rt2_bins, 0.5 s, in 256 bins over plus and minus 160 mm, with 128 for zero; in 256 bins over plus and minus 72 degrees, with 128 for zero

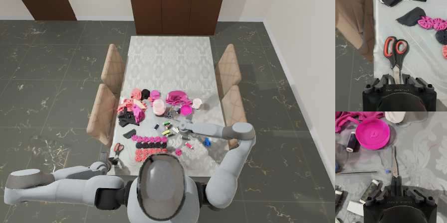R 537 -165 13, 40 -14 -91, -34 -94 0, 24. L 285 370 13, 50 -4 -87, -8 -100 0, 33. Camera -81 -20 1306, 51 1 -86, 2 -100 0

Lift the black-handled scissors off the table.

0 127 128 141 128 128 128 255 127 128 141 128 128 128 170
